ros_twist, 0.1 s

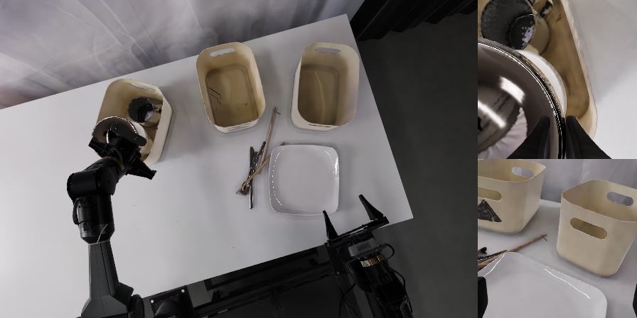R 179 -277 178, 97 11 -24, 14 -98 12, 100. L 489 222 206, 38 -9 -92, -71 -67 -22, 10. Camera 338 -24 918, 7 -2 -100, -28 -96 0

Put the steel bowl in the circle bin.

right_twist: {linear: {x: 0.000, y: 0.000, z: 0.000}, angular: {x: 0.00, y: 0.00, z: 0.00}}
right_gripper: {position: 0.100}
left_twist: {linear: {x: -0.010, y: -0.009, z: -0.147}, angular: {x: 0.04, y: 0.26, z: -0.02}}
left_gripper: {position: 0.000}
